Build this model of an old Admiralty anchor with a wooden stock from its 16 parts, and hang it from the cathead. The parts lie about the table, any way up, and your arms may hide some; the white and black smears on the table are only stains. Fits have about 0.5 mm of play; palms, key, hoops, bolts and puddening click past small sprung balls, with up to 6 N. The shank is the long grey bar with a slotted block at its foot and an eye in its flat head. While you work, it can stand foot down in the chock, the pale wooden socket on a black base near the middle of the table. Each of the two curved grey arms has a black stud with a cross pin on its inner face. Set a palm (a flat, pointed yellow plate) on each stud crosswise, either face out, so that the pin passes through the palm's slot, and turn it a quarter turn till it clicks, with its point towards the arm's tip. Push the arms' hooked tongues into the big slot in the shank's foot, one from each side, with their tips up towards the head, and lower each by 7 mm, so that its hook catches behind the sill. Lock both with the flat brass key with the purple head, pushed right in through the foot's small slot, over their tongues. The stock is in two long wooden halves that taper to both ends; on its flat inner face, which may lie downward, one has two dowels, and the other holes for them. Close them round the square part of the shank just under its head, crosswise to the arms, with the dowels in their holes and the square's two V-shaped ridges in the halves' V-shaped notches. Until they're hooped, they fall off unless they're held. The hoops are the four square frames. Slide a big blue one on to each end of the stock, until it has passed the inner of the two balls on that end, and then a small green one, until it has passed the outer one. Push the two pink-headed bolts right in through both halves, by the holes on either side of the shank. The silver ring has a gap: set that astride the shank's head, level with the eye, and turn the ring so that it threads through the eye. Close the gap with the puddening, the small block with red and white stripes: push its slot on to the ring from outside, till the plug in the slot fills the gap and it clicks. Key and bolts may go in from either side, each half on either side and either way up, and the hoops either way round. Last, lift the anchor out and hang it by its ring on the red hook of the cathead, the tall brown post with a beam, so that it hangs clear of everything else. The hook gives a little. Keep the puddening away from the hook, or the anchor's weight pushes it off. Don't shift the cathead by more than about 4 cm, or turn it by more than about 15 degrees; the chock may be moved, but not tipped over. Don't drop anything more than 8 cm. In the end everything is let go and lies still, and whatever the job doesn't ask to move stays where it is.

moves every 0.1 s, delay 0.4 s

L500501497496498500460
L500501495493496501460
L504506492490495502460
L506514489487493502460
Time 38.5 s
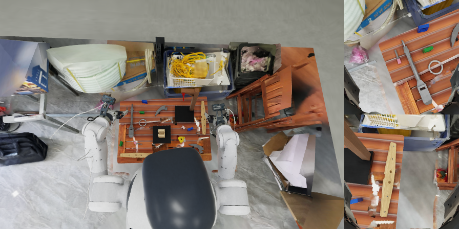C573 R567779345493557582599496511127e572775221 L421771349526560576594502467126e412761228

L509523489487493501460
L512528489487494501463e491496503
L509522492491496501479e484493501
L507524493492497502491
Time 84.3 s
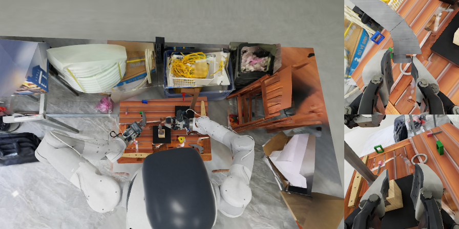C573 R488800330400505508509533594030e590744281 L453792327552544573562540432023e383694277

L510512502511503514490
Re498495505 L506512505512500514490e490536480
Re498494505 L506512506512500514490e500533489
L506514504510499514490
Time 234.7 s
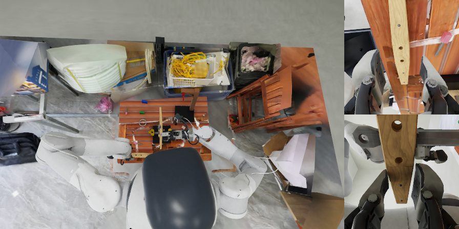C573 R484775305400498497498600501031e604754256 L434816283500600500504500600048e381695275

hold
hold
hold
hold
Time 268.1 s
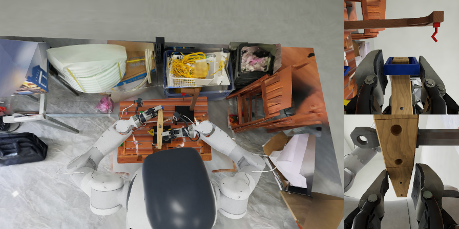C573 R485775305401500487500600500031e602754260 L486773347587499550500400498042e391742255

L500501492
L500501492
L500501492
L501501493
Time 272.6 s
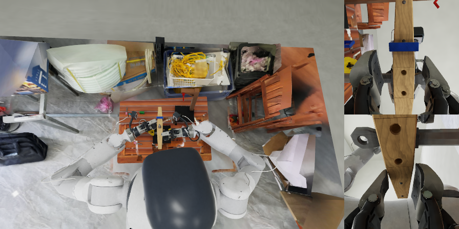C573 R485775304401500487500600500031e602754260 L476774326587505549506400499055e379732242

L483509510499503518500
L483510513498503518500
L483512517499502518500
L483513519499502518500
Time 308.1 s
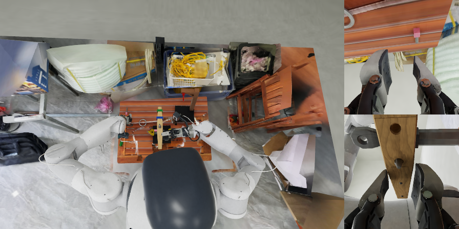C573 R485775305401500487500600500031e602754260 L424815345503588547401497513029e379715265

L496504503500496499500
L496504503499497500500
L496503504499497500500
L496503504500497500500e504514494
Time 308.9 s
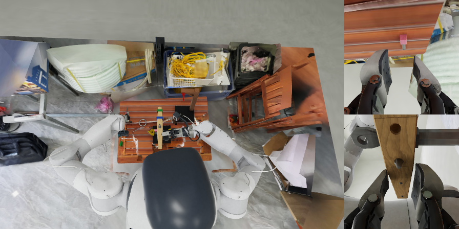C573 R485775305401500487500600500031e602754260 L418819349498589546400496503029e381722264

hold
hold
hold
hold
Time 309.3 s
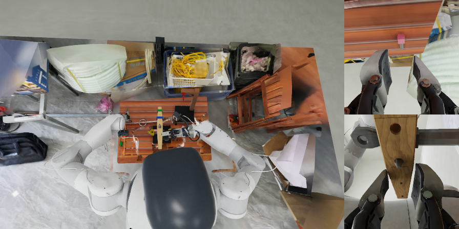C573 R485775305401500487500600500031e602754260 L418819349497589546400496501029e382725262

L500509505500499499500
L500516509
L499518509
L499510505e508517496
L498508504e508518493
L500509504
L499509504
L499507504
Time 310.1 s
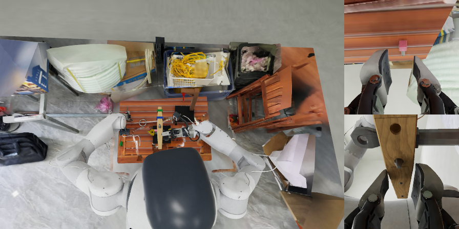C573 R485775305401500487500600500031e602754260 L419824352498589546400498501029e384729264

L499506504e507510497
L500503503e506510496
L500505502
L499505503
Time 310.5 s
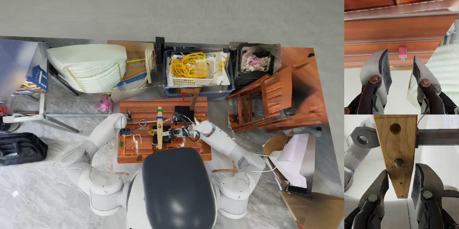C573 R485775305401500487500600500031e602754260 L418828354498589546400498500029e388734263

L499504503
L500501502
L500500502
hold
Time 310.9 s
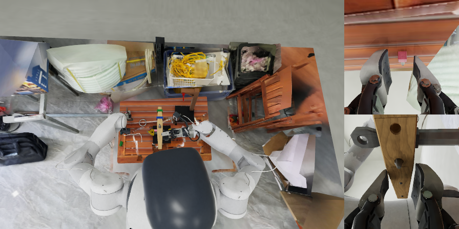C573 R485775305401500487500600500031e602754260 L418829355498589546400497501029e389737262

hold
L500499501500500500471
L500499501500500500471
L500499501500500500483
L500499501500500500490
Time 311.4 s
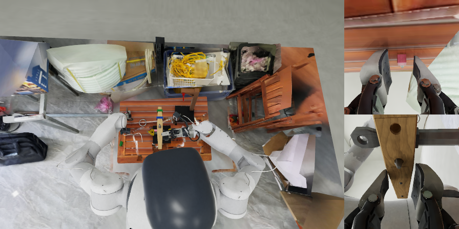C573 R485775305401500487500600500031e602754260 L418831355498589546400498500029e390738262

L501499501500500500490
L501500501500500500490
hold
hold
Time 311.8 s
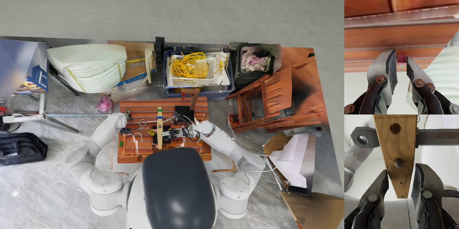C573 R485775305401500487500600500031e602754260 L418830355498589546400497500011e390738262

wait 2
L500487500500501500490
L500475500500502500490
L502469500501510499490
L505470498501517499490
L506471493501519500490e484485487
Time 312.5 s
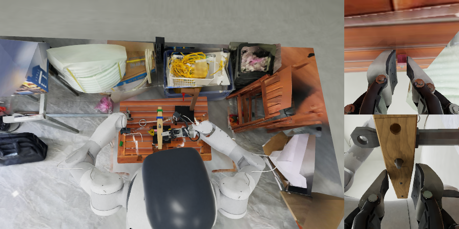C573 R485775305401500487500600500031e602754260 L418830355498589545400497501011e390737263

L510470490501520500490e485485486
L513470485501519499490
L513469484501519500490
L517469481501520500490
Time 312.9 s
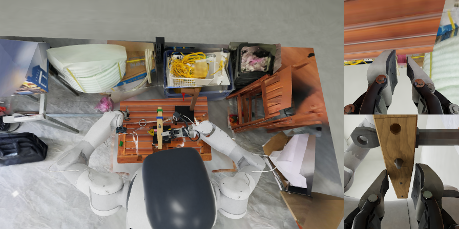C573 R485775305401500487500600500031e602754260 L419819354506589545402498518011e384730260

L519468481501520500490
L521468479501519500490
L522468479501519500490
L524469478501520499490
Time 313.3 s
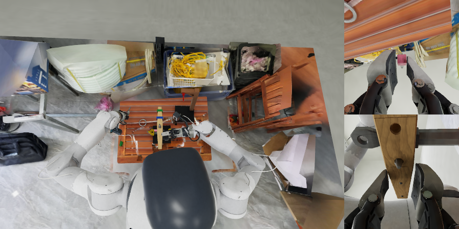C573 R485775305401500487500600500031e602754260 L425807348520589542411498545011e378723256

L525469479501520499490
L526471479501519500490
L527472479501519499490
L528475480501520499490
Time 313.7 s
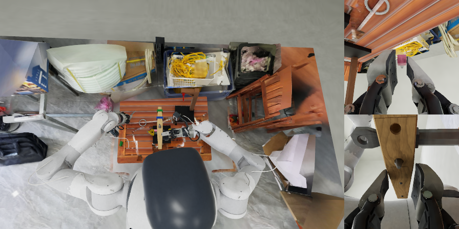C573 R485775305401500487500600500031e602754260 L432796340529588536425498566011e374716253

L527477482501520500490e501503502
L527480485501519499490e503508505
L526484488501516498490
L518490492501511499490
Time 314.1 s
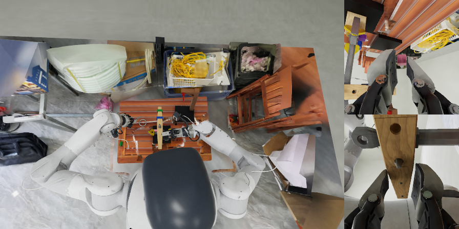C573 R485775305401500487500600500031e602754260 L443784329541588525450499586011e372711252

L516491495501511500490
L515493495501511500490
L514495497501509499490
L509497497500507500490
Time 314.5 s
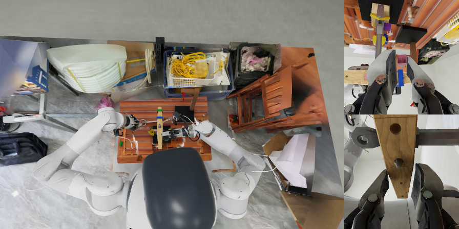C573 R485775305401500487500600500031e602754260 L453778323546587515472498596011e373713254

L507498498500505500490
L507498499500505499490
L507499499500505500490
L507499500500505500490
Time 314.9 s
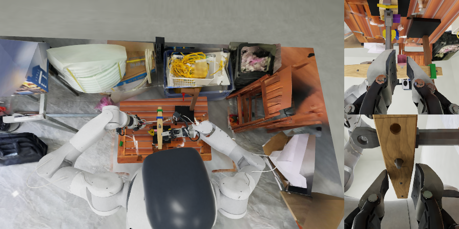C573 R485775305401500487500600500031e602754260 L458775321548587510485497599011e375715257

L508498500500506499490
L505499500500504500490
L502500500
hold
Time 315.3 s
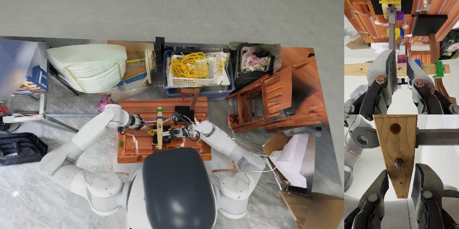C573 R485775305401500487500600500031e602754260 L461775321549587506494497600011e377716259

Le499495501
Le499495501
hold
hold
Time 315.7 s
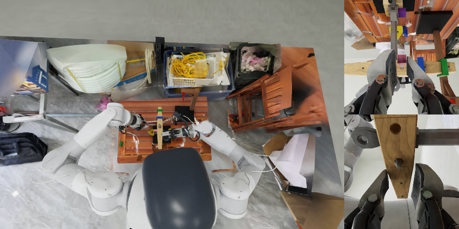C573 R485775305401500487500600500031e602754260 L463774321549587504498497600011e378717261

hold
L502499500501498499490
L505499500502497499490
L505500498
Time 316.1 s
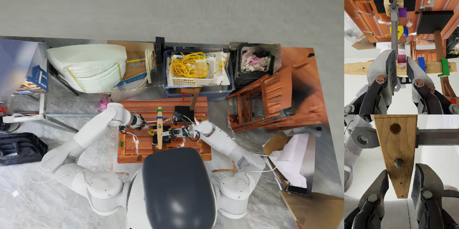C573 R485775305401500487500600500031e602754260 L463774320549587503499497600011e377716261

L503500498
hold
hold
hold
hold
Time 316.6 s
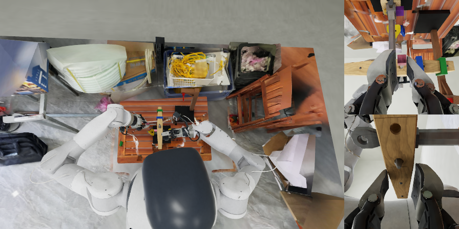C573 R485775305401500487500600500031e602754260 L464774321549587506496495600011e377716261

hold
hold
hold
L500501499
L501501499
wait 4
L502500499
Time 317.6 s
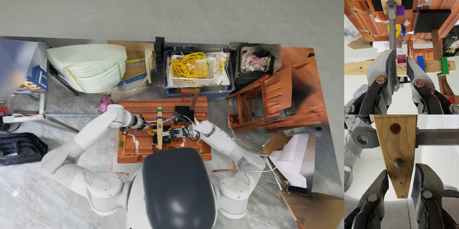C573 R485775305401500487500600500031e602754260 L464774321550587506496495600011e377717261

L503500500
L504500500
L504500500
L504500501
L504500500
L504500500
L504500500
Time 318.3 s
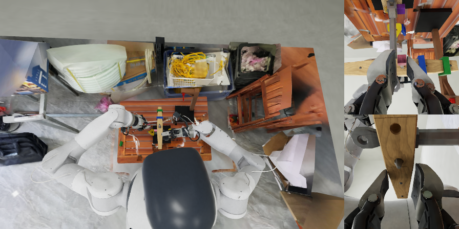C573 R485775305401500487500600500031e602754260 L466775320550587506496495600011e378717261

L507500500
L508500500
L507500500
L506500500
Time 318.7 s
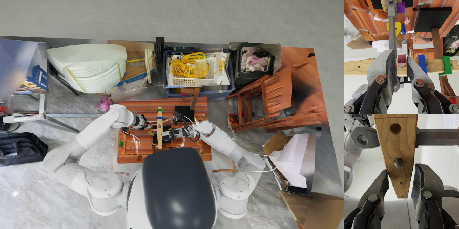C573 R485775305401500487500600500031e602754260 L467775321550587506496495600011e379718262

L507500500e503498507
L507500500e503498507
L506499500
L505499500
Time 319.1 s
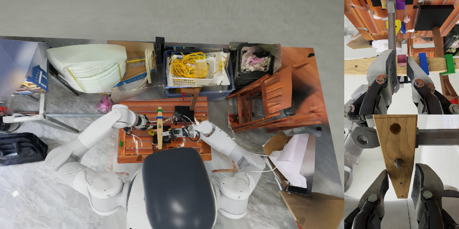C573 R485775305401500487500600500031e602754260 L470775321550587506496495600011e380719264

L505499500
L505500500
L505500500
L504499500
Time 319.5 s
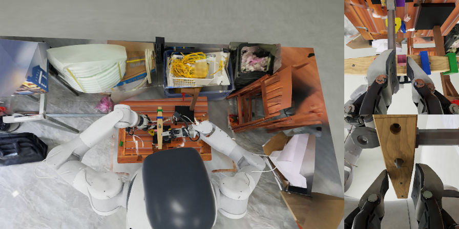C573 R485775305401500487500600500031e602754260 L472775321549587506496495600011e381719266

L503499500
L502500500
hold
hold
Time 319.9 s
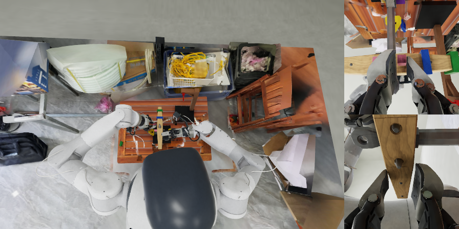C573 R485775305401500487500600500031e602754260 L474775321549587506496495600011e381720266

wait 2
L501500500500500501518
L500500500500500500518
L495503501500500500514
L490506502
L491506503
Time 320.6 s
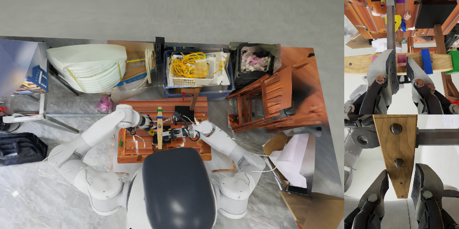C573 R485775305401500487500600500031e602754260 L474775321549587506496495600012e382720267

L491506503
L491505503
L490506502
L493504502
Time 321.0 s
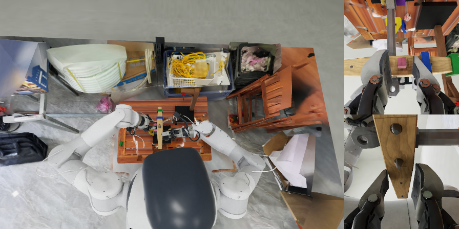C573 R485775305401500487500600500031e602754260 L473776321549587506497495600027e381720266

L494504502
L493504503
L492504502
L492504502
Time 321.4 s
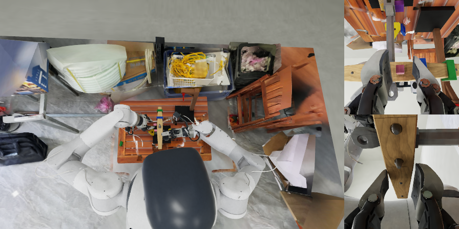C573 R485775305401500487500600500031e602754260 L471778321549587506496495600027e381720265

L494503502
L496502502
L497501501
L497500501
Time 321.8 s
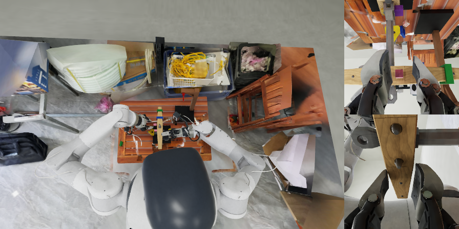C573 R485775305401500487500600500031e602754260 L469779322549587506496495600027e380720264

L498500501
L498500501
L498500501
hold
L498500501
L498500501
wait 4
L502501500500500500479
